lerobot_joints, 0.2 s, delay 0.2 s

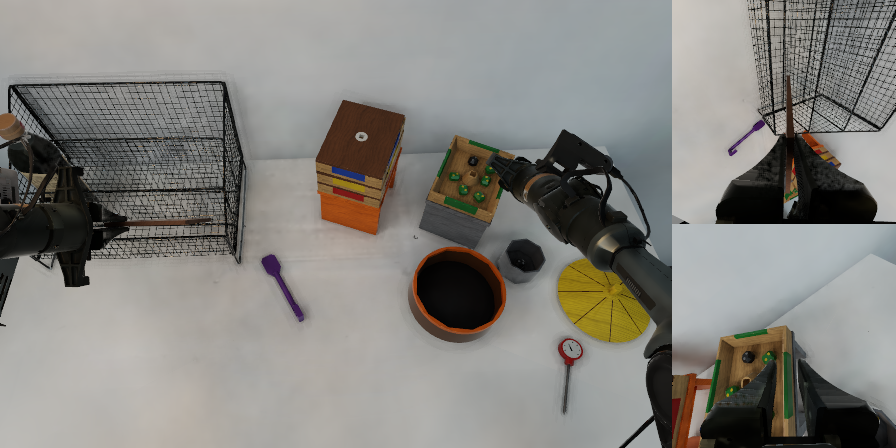R joints 2 97 -63 -33 16 66, 469 -309 160, 72 -10 -69, -44 -83 -34, 21. L joints 18 82 -72 -32 60 -57, 359 299 242, 51 -29 -81, 85 -2 53, 6. Camera 25 15 792, 50 -3 -87, -5 -100 0
{"right_j1.pos": 1.7, "right_j2.pos": 97.0, "right_j3.pos": -63.4, "right_j4.pos": -32.7, "right_j5.pos": 15.5, "right_j6.pos": 65.9, "right_grip.pos": 21, "left_j1.pos": 17.6, "left_j2.pos": 82.5, "left_j3.pos": -71.5, "left_j4.pos": -32.0, "left_j5.pos": 59.9, "left_j6.pos": -57.2, "left_grip.pos": 6}

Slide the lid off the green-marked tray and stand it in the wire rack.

{"right_j1.pos": 1.7, "right_j2.pos": 97.0, "right_j3.pos": -63.4, "right_j4.pos": -32.7, "right_j5.pos": 15.5, "right_j6.pos": 65.9, "right_grip.pos": 21, "left_j1.pos": 14.4, "left_j2.pos": 92.0, "left_j3.pos": -74.1, "left_j4.pos": -28.9, "left_j5.pos": 57.2, "left_j6.pos": -58.1, "left_grip.pos": 0}
